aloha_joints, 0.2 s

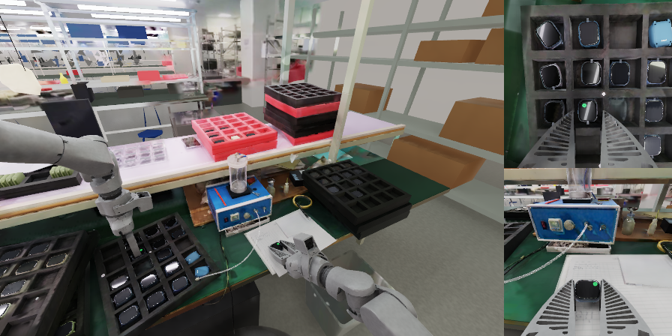R joints -87 -27 -17 -112 16 -25 7, 391 -69 33, 76 45 -47, 51 -86 0, 45. L joints -34 55 139 -79 -55 42 -41, 364 438 62, 0 1 -100, -78 -63 0, 45. Base. Camera -115 26 671, 86 0 -51, 0 -100 0
[-0.588, 0.954, 2.418, -1.371, -0.959, 0.735, -0.717, 0.37, -1.512, -0.468, -0.294, -1.953, 0.282, -0.438, 0.125, 0.38, 0.000, 0.000, 0.000]

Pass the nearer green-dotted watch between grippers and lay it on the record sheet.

[-0.579, 0.950, 2.416, -1.366, -0.961, 0.732, -0.714, 0.39, -1.507, -0.462, -0.303, -1.918, 0.275, -0.410, 0.128, 0.35, 0.000, 0.000, 0.000]
